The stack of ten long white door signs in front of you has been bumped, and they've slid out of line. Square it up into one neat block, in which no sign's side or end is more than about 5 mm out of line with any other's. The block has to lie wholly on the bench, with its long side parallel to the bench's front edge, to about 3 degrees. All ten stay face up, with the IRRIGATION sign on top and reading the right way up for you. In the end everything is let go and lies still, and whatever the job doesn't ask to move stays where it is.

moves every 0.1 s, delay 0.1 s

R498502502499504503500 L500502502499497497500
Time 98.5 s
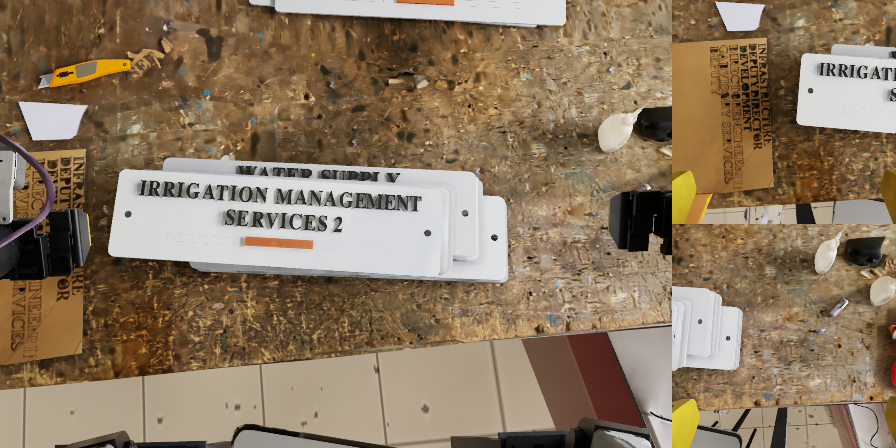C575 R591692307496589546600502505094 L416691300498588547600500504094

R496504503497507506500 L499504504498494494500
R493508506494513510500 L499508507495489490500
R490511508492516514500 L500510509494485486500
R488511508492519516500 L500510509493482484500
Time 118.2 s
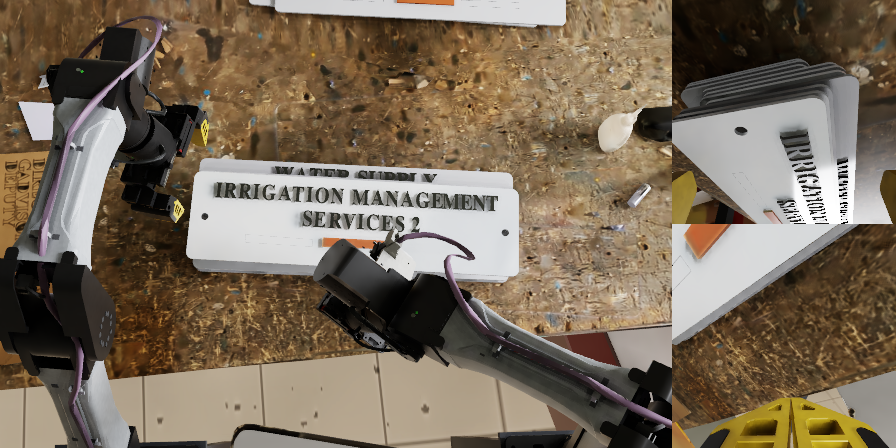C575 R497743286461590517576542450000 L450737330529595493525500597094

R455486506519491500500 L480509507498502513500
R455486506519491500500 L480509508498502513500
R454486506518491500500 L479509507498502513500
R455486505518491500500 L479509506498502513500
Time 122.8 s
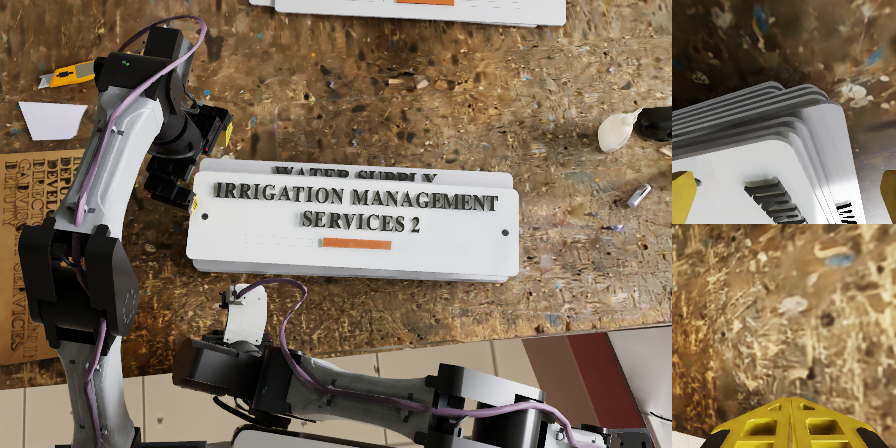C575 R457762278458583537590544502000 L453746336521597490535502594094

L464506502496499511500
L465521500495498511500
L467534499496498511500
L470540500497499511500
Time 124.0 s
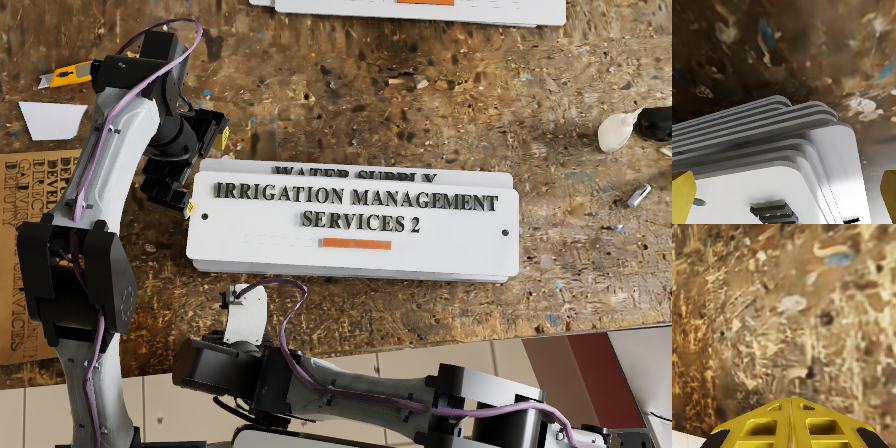C575 R458762278458583537590544502000 L452751335521597488536504593094

L471543507499498511500
L471544507498498511500
L471544507498499511500
L471544507498499512500
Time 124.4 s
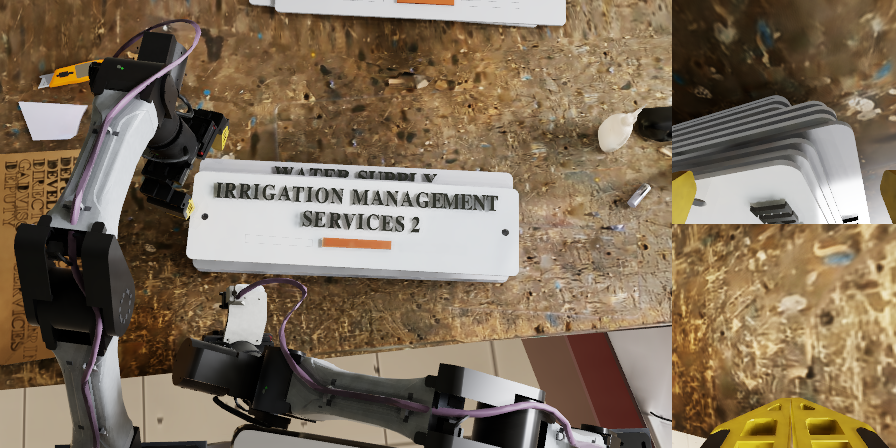C575 R458762278458583537590544502000 L452751335522597489536503593094

L471544507498499512500
L471543507498499512500
L471543507498499512500
L471543507498499512500
L471543507498499512500
L472543507498499512500
L471524507498499512500
L470504507498499512500
L470491507498499512500
L470478508499499511500
L471480503499498511500
L471489498497498511500
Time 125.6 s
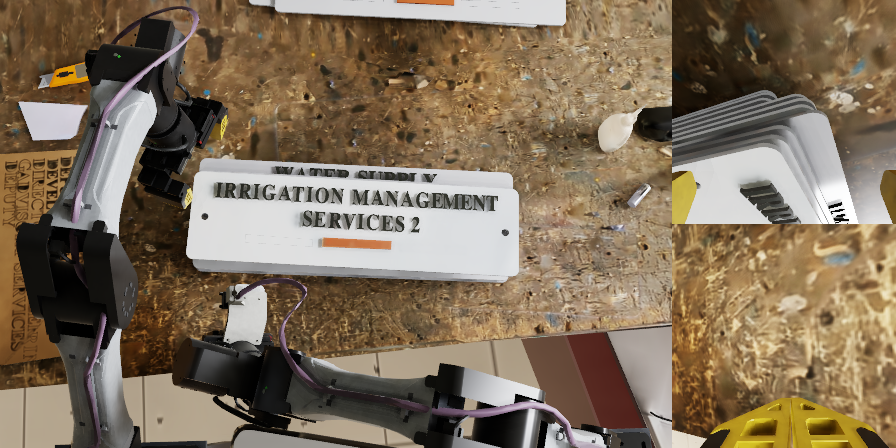C575 R458762278458583537590544502000 L452745338521597491536501593094

L470503495495498511500
L470506497496498511500
L471508501498498511500
L471509503499498511500
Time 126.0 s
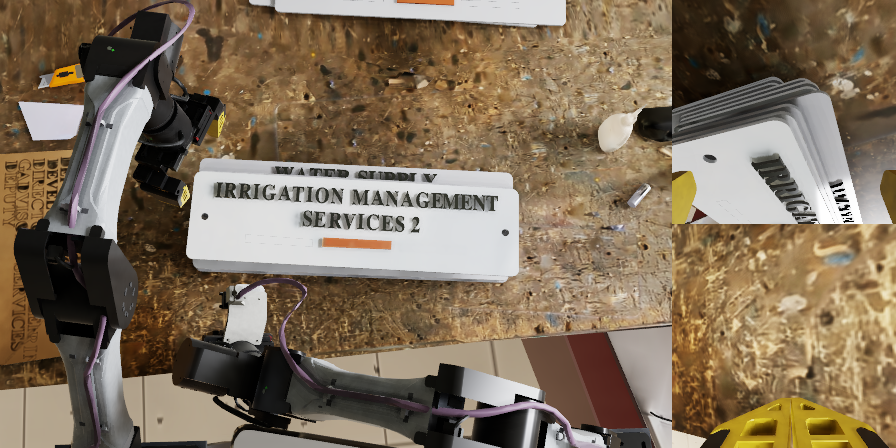C575 R458762278458583537590544502000 L451742336521597489536503593094

L471509503499498511500
L471509503499498510500
L474508503499498510500
L480506503500499508500
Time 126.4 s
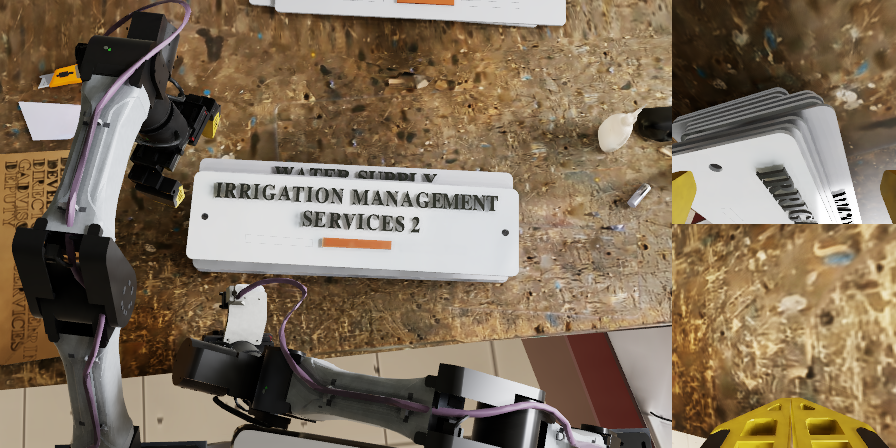C575 R458762278458583537590544502000 L448743337518598488535505594094

L488503502500500506500
L494500501501501504500
L498500501
L500500500
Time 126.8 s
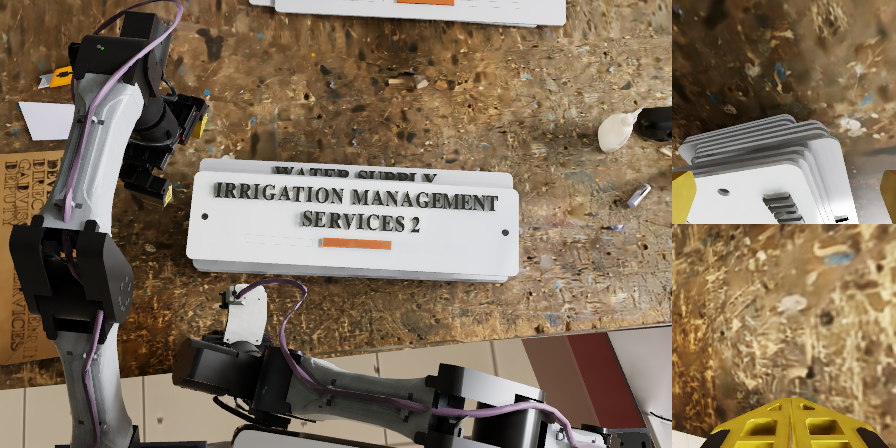C575 R458762278458583537590544502000 L444744337512598488534507594094

hold
hold
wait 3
L502512500
L502524500
